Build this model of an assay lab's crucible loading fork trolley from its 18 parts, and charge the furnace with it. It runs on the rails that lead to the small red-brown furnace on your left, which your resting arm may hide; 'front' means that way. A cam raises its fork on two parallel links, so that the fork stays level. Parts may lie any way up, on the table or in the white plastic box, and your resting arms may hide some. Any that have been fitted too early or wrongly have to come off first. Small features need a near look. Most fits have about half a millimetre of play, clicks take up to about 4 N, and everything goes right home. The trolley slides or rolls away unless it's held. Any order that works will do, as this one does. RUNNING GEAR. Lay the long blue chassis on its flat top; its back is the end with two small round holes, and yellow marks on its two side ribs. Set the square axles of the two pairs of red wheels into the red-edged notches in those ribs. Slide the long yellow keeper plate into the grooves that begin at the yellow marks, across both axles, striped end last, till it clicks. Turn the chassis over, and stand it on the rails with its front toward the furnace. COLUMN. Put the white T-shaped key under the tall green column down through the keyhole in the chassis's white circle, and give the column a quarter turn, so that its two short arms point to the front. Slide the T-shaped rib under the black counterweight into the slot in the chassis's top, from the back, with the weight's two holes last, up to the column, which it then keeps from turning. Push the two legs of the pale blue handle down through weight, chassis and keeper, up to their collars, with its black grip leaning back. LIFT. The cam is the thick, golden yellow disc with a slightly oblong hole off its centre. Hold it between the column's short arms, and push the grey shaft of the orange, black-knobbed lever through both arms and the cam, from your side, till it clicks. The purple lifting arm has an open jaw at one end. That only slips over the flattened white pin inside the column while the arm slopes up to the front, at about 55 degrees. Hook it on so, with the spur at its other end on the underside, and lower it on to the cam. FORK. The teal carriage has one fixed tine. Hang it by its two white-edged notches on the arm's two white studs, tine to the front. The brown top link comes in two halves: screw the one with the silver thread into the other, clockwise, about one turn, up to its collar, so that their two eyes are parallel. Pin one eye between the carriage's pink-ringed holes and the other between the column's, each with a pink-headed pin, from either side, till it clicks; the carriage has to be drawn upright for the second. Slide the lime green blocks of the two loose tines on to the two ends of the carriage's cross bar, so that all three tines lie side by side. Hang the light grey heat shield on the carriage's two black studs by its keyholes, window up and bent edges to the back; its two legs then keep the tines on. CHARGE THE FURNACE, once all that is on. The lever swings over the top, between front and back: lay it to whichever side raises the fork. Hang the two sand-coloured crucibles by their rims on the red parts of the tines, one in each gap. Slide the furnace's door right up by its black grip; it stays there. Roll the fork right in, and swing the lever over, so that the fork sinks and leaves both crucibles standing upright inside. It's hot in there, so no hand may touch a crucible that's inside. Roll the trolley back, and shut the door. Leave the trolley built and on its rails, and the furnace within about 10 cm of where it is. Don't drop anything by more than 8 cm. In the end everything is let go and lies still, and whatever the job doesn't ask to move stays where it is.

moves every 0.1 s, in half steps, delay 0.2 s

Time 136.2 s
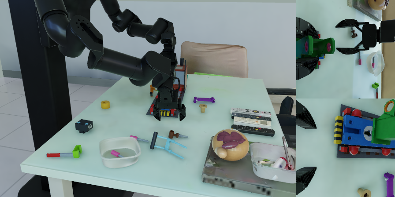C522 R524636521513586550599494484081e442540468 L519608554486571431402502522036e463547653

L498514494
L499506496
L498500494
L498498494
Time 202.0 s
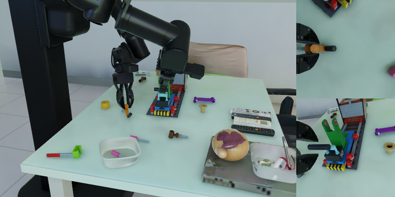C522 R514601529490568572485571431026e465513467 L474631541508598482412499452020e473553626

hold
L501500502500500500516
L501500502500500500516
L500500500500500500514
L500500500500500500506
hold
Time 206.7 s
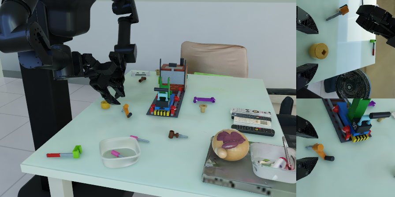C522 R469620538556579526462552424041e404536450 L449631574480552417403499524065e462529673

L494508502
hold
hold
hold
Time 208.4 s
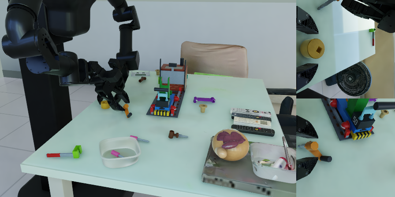C522 R474629540555579526461552424041e408541455 L446638566469549419407500536065e464538665

R503498503500500500468 L500498500500500500460
R501500502500500500481 L501500502500500500460
R501500502500500500481 L501500502500500500460
R501500502500500500481 L501500502500500500460
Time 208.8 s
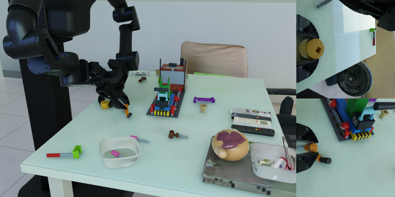C522 R475629541556579526461553425020e408542456 L445638565469550419407500536044e464538664

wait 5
R500472500499498498490 L503472501
R499442498 L503444503501502497490
R504446500500490485490 L512450508506510487490
R506466500500482472490 L519470516510520477490
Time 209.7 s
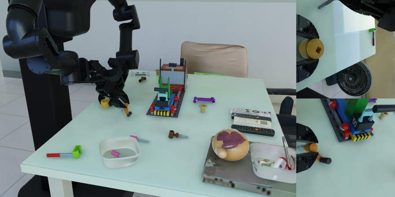C522 R475624541556579526461552424020e408540454 L446633566469551420407501536044e465535667

R497488493496480469490 L527484519512522471490
R496494491494482470490 L529490518512522471490
R496500491495482472490 L527492519512522471490
R499498492497480471490 L529494518512520471490
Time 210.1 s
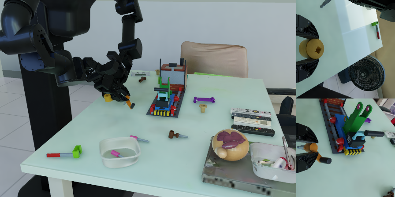C522 R477619541567567532482557420020e406538452 L450630570468562428414512549044e467527672

R498500490496480469490 L527494519513520473490
R499500492496482469490 L525494520513522473490
R497500493495482472490 L527494519512522471490
R500498496496480469490 L527494519510522472490
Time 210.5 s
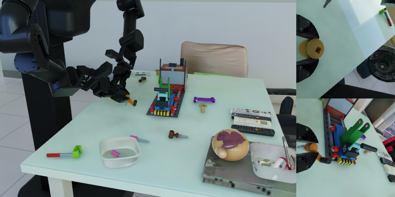C522 R477617540575551541507557418020e404537451 L456630576472575440426523564044e469522675

R501498493496480469490e487512512 L525494520511520474490
R500500494496482469490e488514513 L526496522513520473490
R501496493496482469490 L525496520513522473490
R501498493496480469490 L525496520513522473490
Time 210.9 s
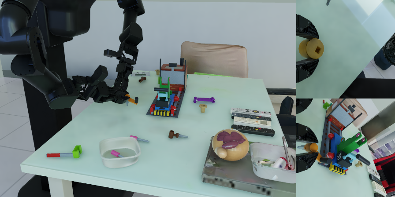C522 R477616539579532553534549420020e402539454 L462630582481587453446530578044e470519676

R503498492496482469490 L526496522512520471490
R501498493494482470490 L524496523513520473490
R502496495492480471490 L524496523513520473490
R503498492492480469490 L527496519512520471490
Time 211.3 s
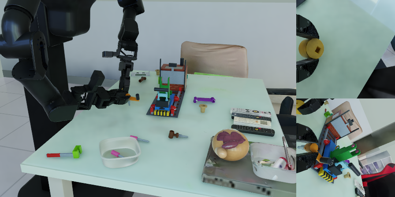C522 R478614538576518562553539424020e403543457 L468630586492593463463531587044e470517677

R506496493490480470490 L523496521513520473490
R504498494486480471490 L523496521513522473490
R506496493484480472490 L524496523513522473490
R508494493482480473490 L524498523513520473490
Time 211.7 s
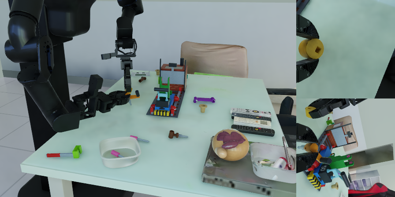C522 R477613538567505574572518433020e407547462 L474629592509596474487527595044e470517677

R508494493479482474490 L524498523513520473490
R509494490479482474490 L524498523513520473490
R510494487479482476490 L522500523515520472490
R511494489477482475490e512488487 L521500524516520474490
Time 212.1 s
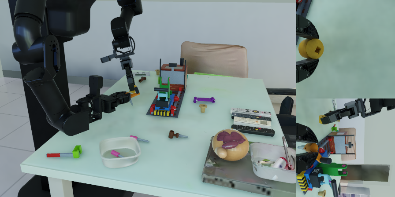C522 R477612537556504583583495444020e411547463 L481629597526595481507518598044e469517678

R509492490477482475490e510486483 L516502519513520478490e486508503
R512490487479486476490 L520504518511518478490e486508503
R511490489479484476490 L518512519510514481490
R511490491479482474490 L514518514507510484490
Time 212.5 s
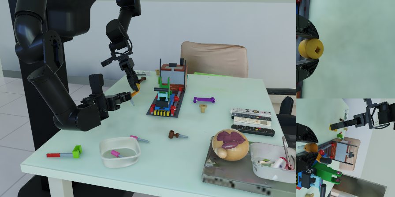C522 R477612536547509588586475457020e414545460 L485629601539591485522507597044e468518678

R513490490479482474490 L502528506504506494490
R511490491479484474490 L498534501
R509490490479484474490 L499522496
R510488492479482476490 L499508496
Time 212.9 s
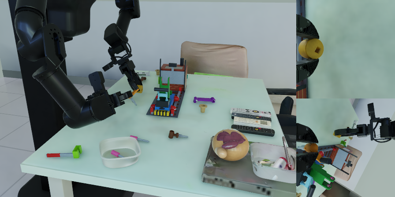C522 R478611535535517592584451476020e418541456 L488634604546588486528500596044e467521677

R511488491478482477490 L498500494
R510488492477484475490 L498500494
R506488493475486476490 L498500494
R507488495473488476490 L498500494
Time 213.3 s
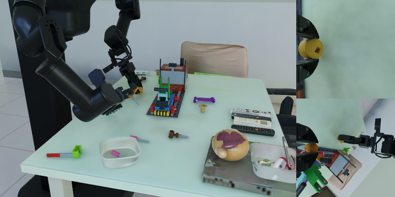C522 R479610534527527592576435497020e418535451 L488635604546588486528500596044e467522676

R507488495473488476490
R507488495471490477490
R507488495469494478490
R503486497469496478490
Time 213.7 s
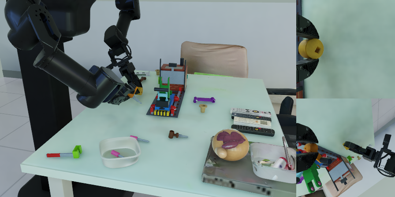C522 R480610532525540588566426514020e415530446 L488635603545588486528500596044e467522676

R499488498470496480490
R499488498470496480490
R501488497470498480490
R499488498471498482490
